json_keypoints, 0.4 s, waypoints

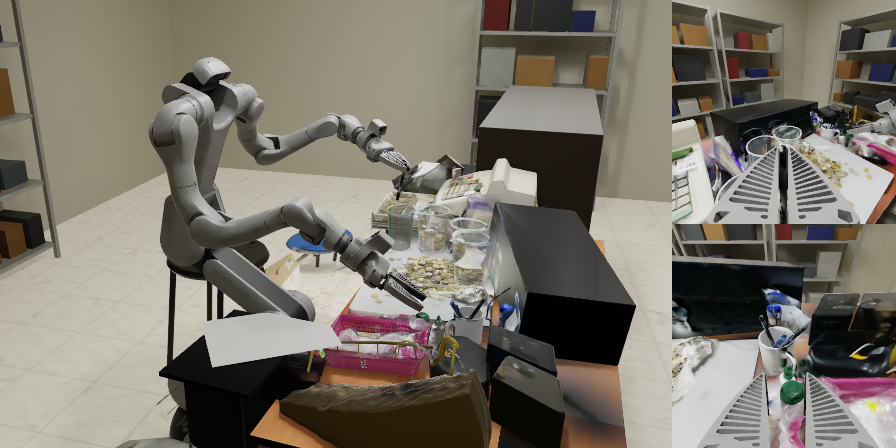R 716 -206 85, 83 8 -56, 9 -100 0, 49. L 531 343 293, 81 -52 -27, -54 -84 0, 8. Camera 1020 -1665 840, -33 88 -34, 94 35 0
{"right": {"points": [616.4, -215.1, 151.8, 712.5, -171.4, 85.2, 718.8, -240.3, 84.9]}, "left": {"points": [434.0, 405.2, 325.3, 523.6, 330.7, 293.1, 538.9, 354.6, 293.1]}}

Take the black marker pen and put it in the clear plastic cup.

{"right": {"points": [623.7, -221.7, 147.8, 719.6, -179.3, 79.8, 724.7, -248.9, 79.5]}, "left": {"points": [433.5, 405.6, 324.0, 524.9, 334.6, 290.9, 535.8, 351.4, 290.9]}}
